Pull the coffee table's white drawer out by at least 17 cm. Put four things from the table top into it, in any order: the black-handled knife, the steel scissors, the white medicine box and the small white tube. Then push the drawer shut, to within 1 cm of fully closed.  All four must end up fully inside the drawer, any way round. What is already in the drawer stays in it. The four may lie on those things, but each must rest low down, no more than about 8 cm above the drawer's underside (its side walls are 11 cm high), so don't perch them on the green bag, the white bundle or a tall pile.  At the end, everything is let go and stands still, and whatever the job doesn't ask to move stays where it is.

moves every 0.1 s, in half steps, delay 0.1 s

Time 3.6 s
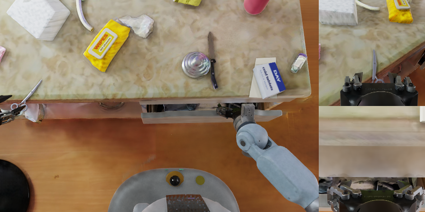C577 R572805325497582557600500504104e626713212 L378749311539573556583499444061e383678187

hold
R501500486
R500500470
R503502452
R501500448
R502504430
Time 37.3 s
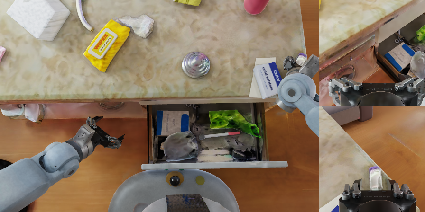C577 R623756352538574555582500443057e645679238 L458773295535582546579500439103e375659212

R504512498498500500460
R500502500500500502460
R500500500500500502469
R500500498500500500469
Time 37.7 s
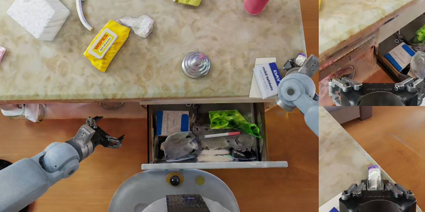C577 R624757352538575554582500443031e645680238 L458773295535582546579500439103e375659212

R502500498500500500469
R500486496
R500472496
R498448496
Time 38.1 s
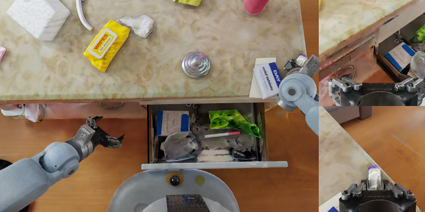C577 R624756351538575554582500443031e645679238 L458773295535582546579500439103e375659212

R498432494
R498452500
R496480504
hold
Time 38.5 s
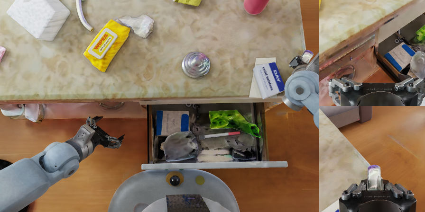C577 R624747351538575554582500443031e647675236 L458773295535582546579500439103e375659212

hold
R481492477500494500490
R467486452500488500490
R460484437500482500490
R456484437498482502490
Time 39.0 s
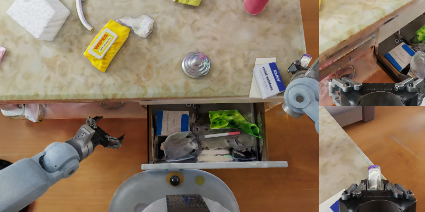C577 R620745343534575557586500448031e649671232 L458773295535582546579500439103e375659212

R456482437498482502490
R467486458500488500490
R469488454500488500490
R463484446500484500490
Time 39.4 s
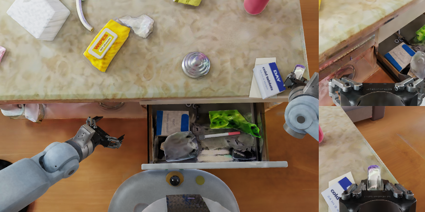C577 R613742333528575560590500457031e653662225 L458773295535582546579500439103e375659212

R460482437498482500490
R467488456498488502490
R467492456500486502490
R461492448500484500490
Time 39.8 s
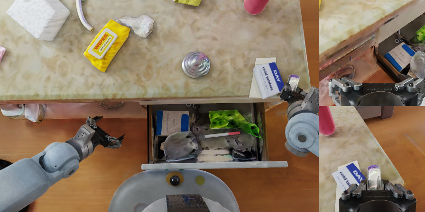C577 R607739325523576561594500465031e654654220 L458773295535582546579500439103e375659212

R454492435498482500490
R463494456498486502490
R462510462498490500490
R454522463500490500490
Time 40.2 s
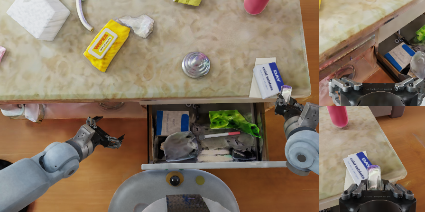C577 R600738315517576563597500475031e654648217 L458773295535582546579500439103e375659212

R439534452498490502490
R460522467498494502490
R459532477
R459544487500496500490
